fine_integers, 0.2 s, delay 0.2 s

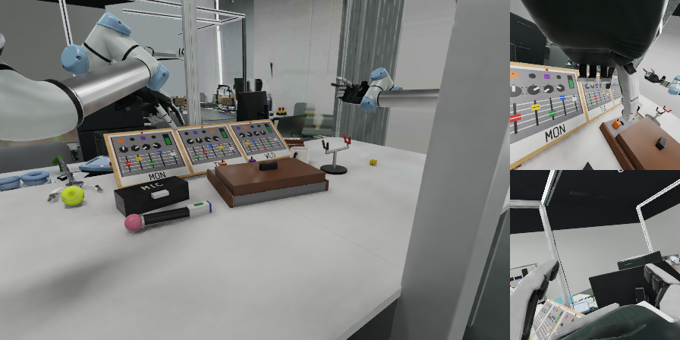R 771 -800 395, 59 71 37, 80 -53 -27, 94, tips 37 78 213, 34 190 206, 11 102 144, -14 105 142, -31 108 141. L 647 219 240, -32 -45 -83, 83 -55 -2, 95, tips -38 68 219, -41 181 214, -14 98 148, 10 103 143, 26 109 141. Camera -361 557 398, 78 -54 -31, -57 -82 0
77125,-80007,39517,-13221,-3929,-16998,9400,3748,7830,21319,3405,18978,20615,1090,10235,14416,-1398,10464,14215,-3138,10785,14128,64682,21944,23996,24446,13264,-7556,9499,-3789,6828,21904,-4099,18068,21381,-1443,9768,14793,979,10328,14338,2645,10851,14051

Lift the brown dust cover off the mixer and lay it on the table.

77125,-80007,39517,-13222,-3929,-16998,9400,3748,7830,21319,3405,18978,20615,1090,10235,14415,-1398,10464,14215,-3138,10785,14128,56770,11754,17458,29694,7474,-4825,9500,-3789,6828,21904,-4099,18068,21381,-1443,9768,14793,980,10328,14338,2645,10852,14051
